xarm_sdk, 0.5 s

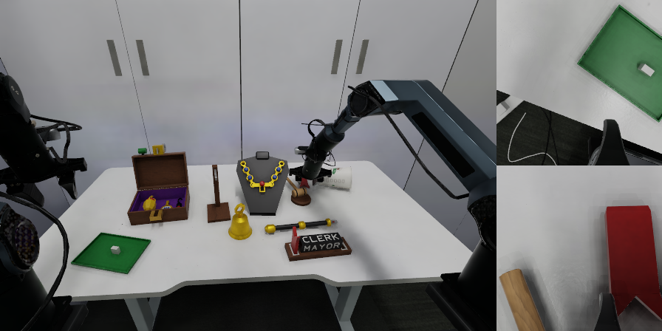R 550 -231 28, 50 -9 -86, -15 -99 1, 47. L 229 402 222, 23 10 -97, 38 -92 -1, 49. Camera -175 34 505, 87 -5 -48, -6 -100 0
right.set_servo_cartesian([550.0, -230.8, 28.3, 179.3, -30.8, -8.2])
right.set_gripper_position(402)
left.set_servo_cartesian([229.4, 401.7, 222.0, -179.7, -14.9, 22.6])
left.set_gripper_position(419)

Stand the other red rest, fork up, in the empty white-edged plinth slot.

right.set_servo_cartesian([557.9, -228.5, 41.6, 179.6, -32.3, -8.4])
right.set_gripper_position(405)
left.set_servo_cartesian([229.4, 401.6, 222.0, -179.7, -14.8, 22.6])
left.set_gripper_position(422)
